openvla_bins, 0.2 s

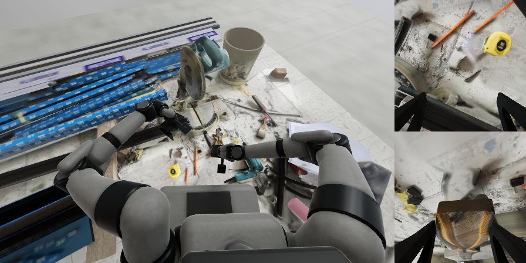R 127 113 882, -1 12 99, -100 -6 0, 56. L -99 10 773, 18 64 74, -66 64 -40, 75. Camera 946, 3 -48 -88

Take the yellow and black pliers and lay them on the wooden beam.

115 131 118 133 114 104 44 128 128 128 128 128 128 217
